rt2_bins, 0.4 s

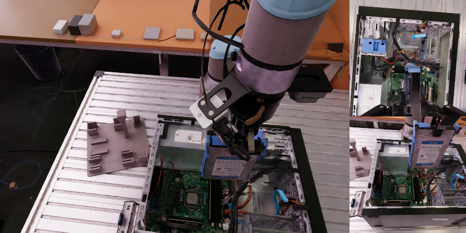R 492 -23 362, 0 1 -100, 100 5 0, 27. Camera 744 -117 756, -62 -6 -79, -10 100 0

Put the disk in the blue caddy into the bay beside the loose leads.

0 171 197 127 128 128 119 255
